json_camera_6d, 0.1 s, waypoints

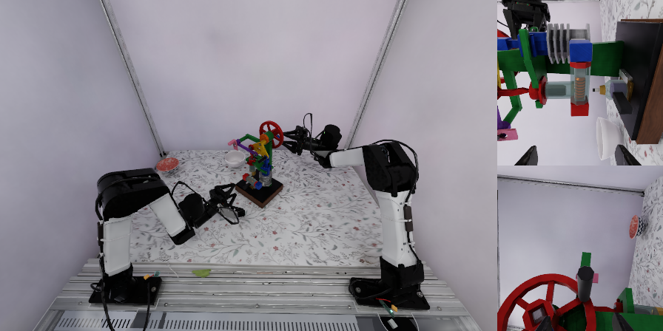R 153 -119 782, -96 -24 14, -7 70 71, 44. L -63 103 725, 67 -48 57, 1 77 64, 57. Camera 666, -2 -77 -64
{"right": {"position": [0.153, -0.119, 0.782], "rotation": [0.267, -0.674, 0.689, -0.065, 0.700, 0.711], "gripper": 0.044}, "left": {"position": [-0.063, 0.103, 0.725], "rotation": [0.743, 0.421, -0.521, 0.008, 0.771, 0.636], "gripper": 0.057}}

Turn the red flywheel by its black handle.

{"right": {"position": [0.154, -0.119, 0.786], "rotation": [0.268, -0.650, 0.711, -0.055, 0.726, 0.685], "gripper": 0.044}, "left": {"position": [-0.063, 0.104, 0.725], "rotation": [0.737, 0.423, -0.526, 0.014, 0.770, 0.638], "gripper": 0.058}}
